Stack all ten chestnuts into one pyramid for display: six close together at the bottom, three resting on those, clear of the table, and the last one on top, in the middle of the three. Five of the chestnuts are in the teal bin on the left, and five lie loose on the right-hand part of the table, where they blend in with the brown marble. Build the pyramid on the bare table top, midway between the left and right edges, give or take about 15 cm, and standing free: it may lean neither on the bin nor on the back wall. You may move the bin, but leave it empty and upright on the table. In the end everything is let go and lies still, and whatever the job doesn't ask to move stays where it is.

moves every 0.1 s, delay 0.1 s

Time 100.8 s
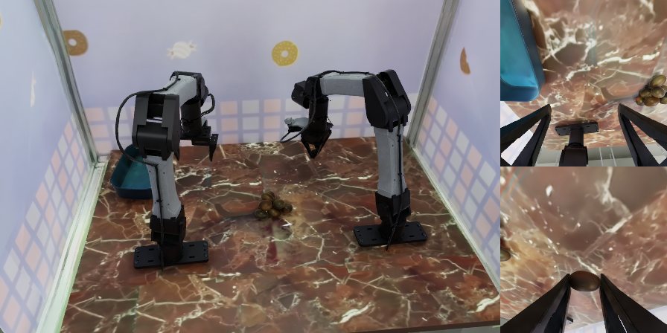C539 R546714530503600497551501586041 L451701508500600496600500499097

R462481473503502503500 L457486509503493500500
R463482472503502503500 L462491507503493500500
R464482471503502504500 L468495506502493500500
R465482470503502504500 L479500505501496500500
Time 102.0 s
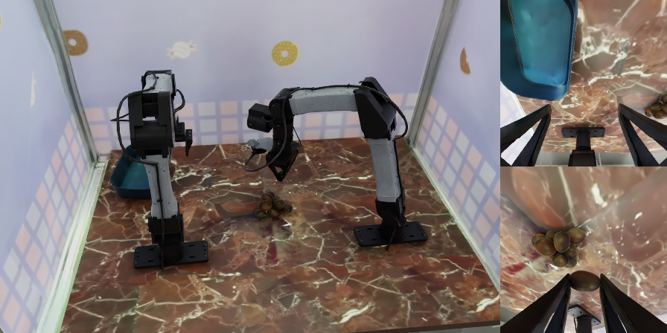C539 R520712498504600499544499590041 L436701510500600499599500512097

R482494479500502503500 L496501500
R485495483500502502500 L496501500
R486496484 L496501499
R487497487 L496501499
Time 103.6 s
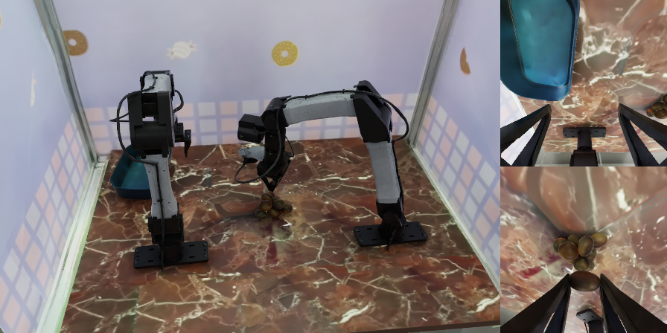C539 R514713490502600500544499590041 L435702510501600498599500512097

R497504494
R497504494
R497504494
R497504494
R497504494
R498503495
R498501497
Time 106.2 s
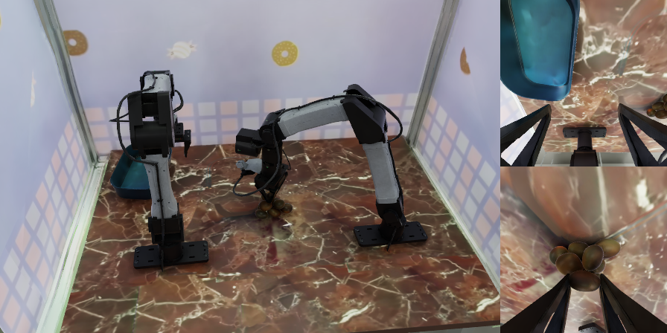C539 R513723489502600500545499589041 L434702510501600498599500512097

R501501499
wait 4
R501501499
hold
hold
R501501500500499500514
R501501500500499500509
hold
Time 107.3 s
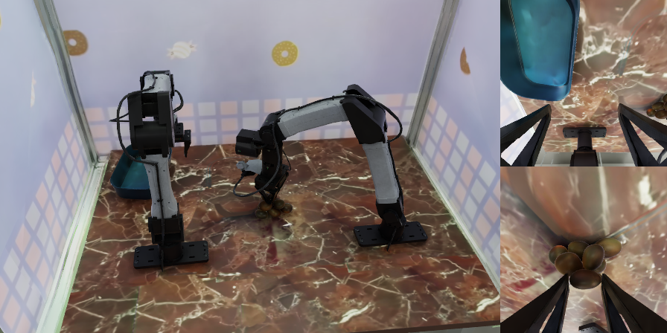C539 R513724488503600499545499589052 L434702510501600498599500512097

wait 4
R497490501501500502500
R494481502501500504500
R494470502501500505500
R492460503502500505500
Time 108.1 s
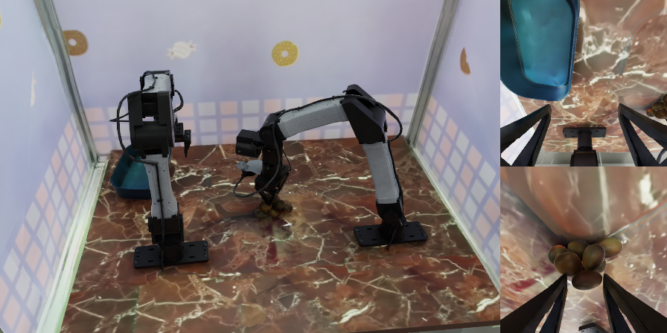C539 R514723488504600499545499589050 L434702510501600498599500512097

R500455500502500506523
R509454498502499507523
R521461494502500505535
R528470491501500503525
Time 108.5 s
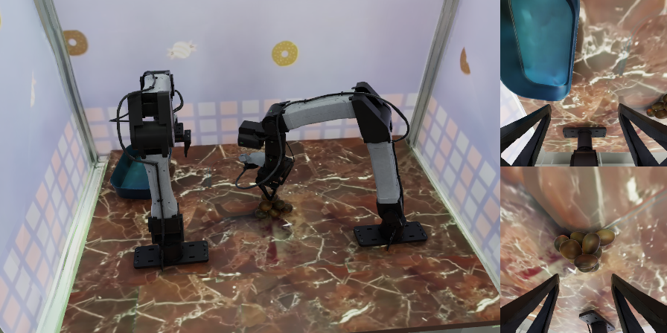C539 R516713487501600500545500589086 L434702510501600498599500512097

R524482493501500501511
R523487493
R523488493500500500500
R524487493
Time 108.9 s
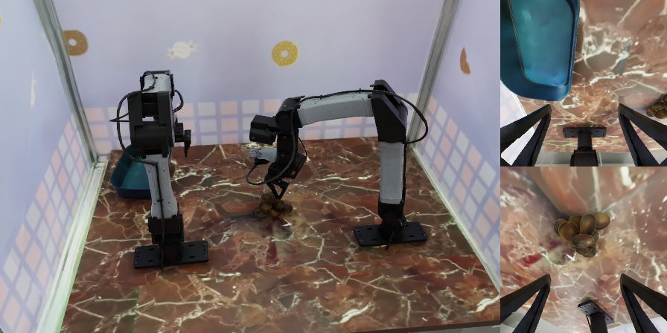C539 R524710485502600499545500589097 L434702510501600498599500512097

R517487495
R514485496
R514484496
R510488498
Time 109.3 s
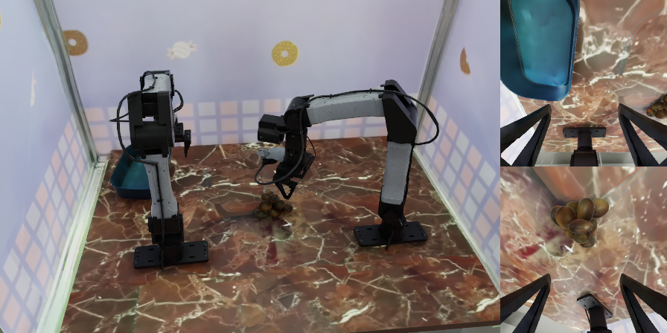C539 R529707483503600499545500589097 L434702510501600498599500512097

R505494499
R503498500
R503500500
R501501500
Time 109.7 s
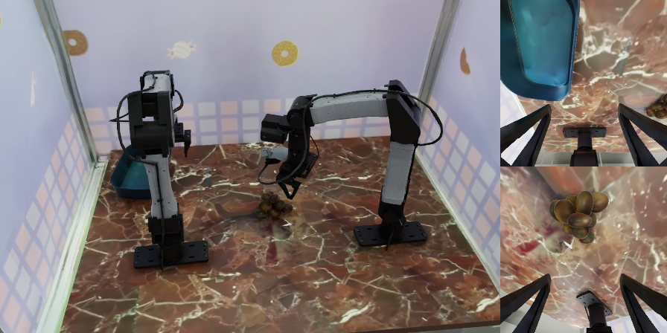C539 R530708483503600499545499589097 L434702510501600498599500512097

R500501501
R501498501
R501496500
R500496501
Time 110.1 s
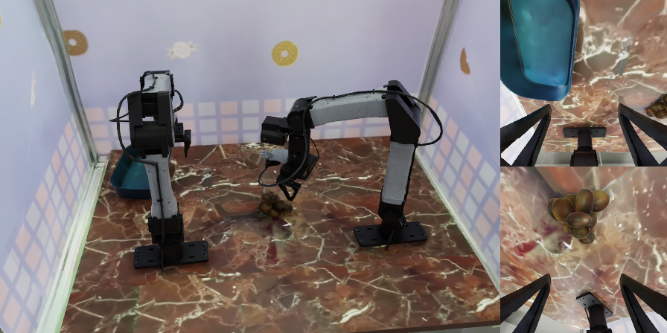C539 R530709483503600499545499589097 L434702510501600498599500512097

R500496501
R500495501
R500495501
R500495501
R500495501
R500495501
R500496501
R500496500
R500496500
R500497501
R500497501
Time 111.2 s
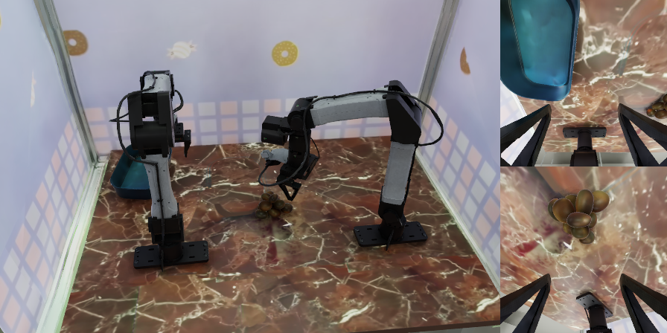C539 R530709483503600499545500589097 L434702510501600498599500512097

R500497500
R500497500
R500497501
R500497501
R500497500
R500497500
R500497501
R500497501
R500497501
R500497500
R500497500
R500498500
R500498501
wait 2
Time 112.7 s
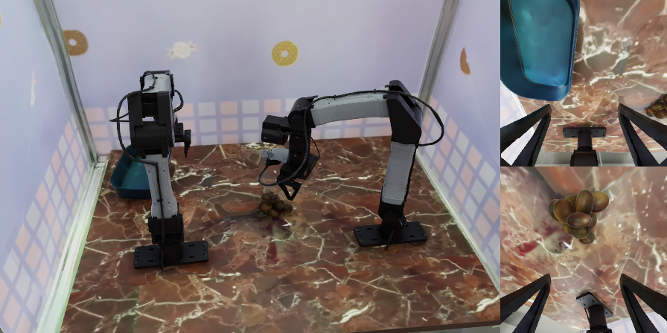C539 R530708483502600499545500589097 L434702510501600498599500512097

hold
hold
hold
hold
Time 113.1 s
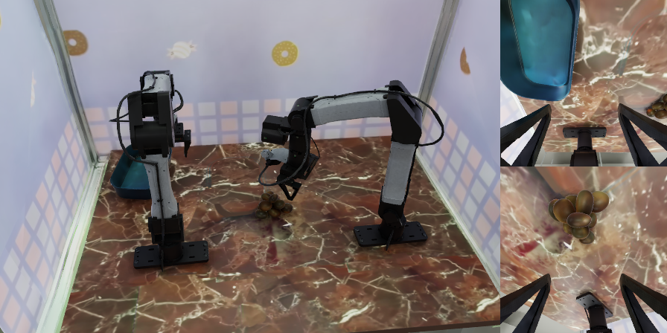C539 R530708483502600499545500589097 L434702510501600498599500512097

done
